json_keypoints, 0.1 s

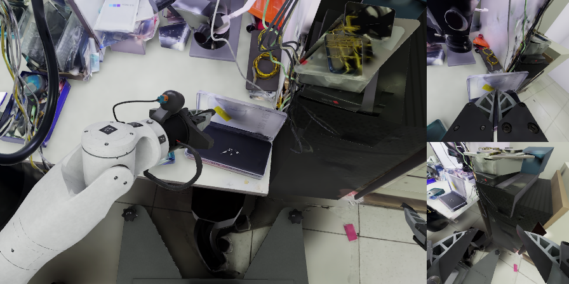R 253 -405 140, 75 31 -58, 37 -93 -2, 82. L 424 10 160, 58 -59 -56, -54 -80 27, 0. Camera 113 0 800, 36 0 -93, 1 -100 0
{"right": {"points": [162.9, -442.5, 209.9, 233.8, -357.6, 140.7, 272.0, -452.4, 139.1]}, "left": {"points": [354.1, 80.6, 227.6, 418.6, 2.2, 162.9, 429.5, 18.1, 157.5]}}

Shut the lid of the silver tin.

{"left": {"points": [373.2, 76.7, 229.3, 437.9, -1.7, 164.7, 448.7, 14.2, 159.3]}}
